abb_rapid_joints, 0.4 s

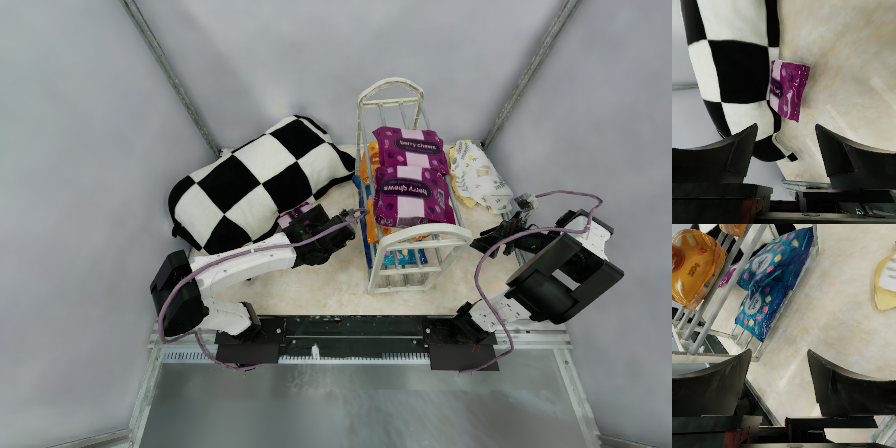R joints -50 89 61 -83 -66 -83, 233 -365 155, 61 69 -38, 52 -72 -46, 90. L joints -58 82 59 -42 -43 11, 260 128 149, 74 9 -66, -54 -50 -68, 90. Camera -115 17 856, 49 4 -87, 0 -100 -4
T_ROB_R: MoveAbsJ [-50.0,88.6,60.8,-83.4,-66.1,-83.5], vmax, fine, tool0;
T_ROB_R: g_MoveTo 90.0;
T_ROB_L: MoveAbsJ [-57.7,81.8,59.0,-41.5,-42.8,10.7], vmax, fine, tool0;
T_ROB_L: g_MoveTo 89.8;

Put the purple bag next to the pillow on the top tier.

T_ROB_R: g_MoveTo 90.2;
T_ROB_L: MoveAbsJ [-57.6,83.2,59.2,-42.4,-44.2,10.1], vmax, fine, tool0;
T_ROB_L: g_MoveTo 90.6;
